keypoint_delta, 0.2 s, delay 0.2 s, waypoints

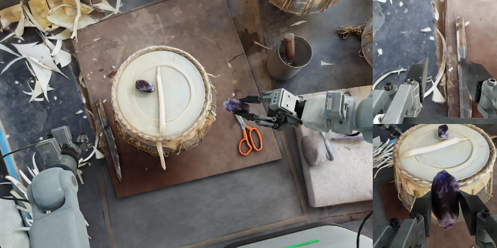R 130 660 148, -79 58 20, 23 -3 97, 32. L -355 889 109, -17 83 53, 95 0 30, 39. Camera 1081, 0 99 16, 100 0 0

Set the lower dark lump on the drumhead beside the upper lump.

R428487508508500533493501471 L500500500496500498505500501
